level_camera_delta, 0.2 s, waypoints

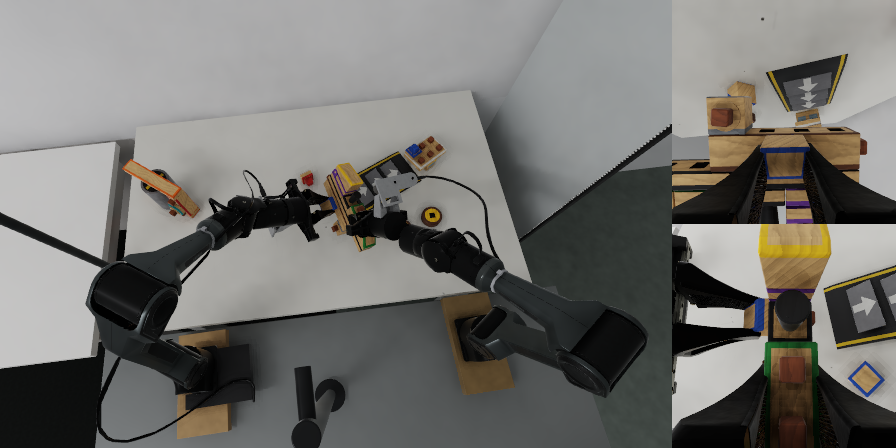R 37 765 316, -52 73 44, 84 37 39, 31. L -39 783 355, 71 60 37, -37 -13 92, 31. Camera 908, -2 93 37, 100 2 0

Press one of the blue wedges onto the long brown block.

R504504503499502500469 L497500504500500500469
